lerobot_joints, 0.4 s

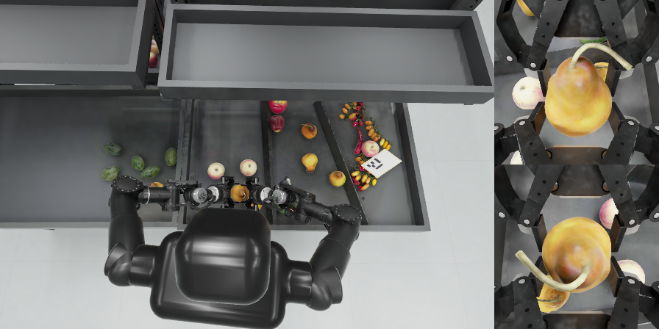R joints 48 -19 4 81 22 -16 -20, 308 -17 178, 15 58 -80, 96 11 26, 67. L joints -53 16 6 -86 -42 23 -1, 309 8 170, 27 -54 -80, -96 -11 -25, 76. Camera 44 -46 1406, 31 2 -95, 11 -99 2
{"right_j1.pos": 48.1, "right_j2.pos": -19.4, "right_j3.pos": 3.6, "right_j4.pos": 81.0, "right_j5.pos": 21.6, "right_j6.pos": -15.8, "right_j7.pos": -19.9, "right_grip.pos": 77, "left_j1.pos": -53.0, "left_j2.pos": 15.9, "left_j3.pos": 5.8, "left_j4.pos": -85.9, "left_j5.pos": -42.1, "left_j6.pos": 23.4, "left_j7.pos": -1.3, "left_grip.pos": 87}

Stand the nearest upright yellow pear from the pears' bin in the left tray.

{"right_j1.pos": 48.2, "right_j2.pos": -19.4, "right_j3.pos": 3.6, "right_j4.pos": 80.9, "right_j5.pos": 21.6, "right_j6.pos": -15.5, "right_j7.pos": -20.0, "right_grip.pos": 30, "left_j1.pos": -52.8, "left_j2.pos": 15.8, "left_j3.pos": 6.0, "left_j4.pos": -85.9, "left_j5.pos": -42.0, "left_j6.pos": 23.6, "left_j7.pos": -1.6, "left_grip.pos": 32}
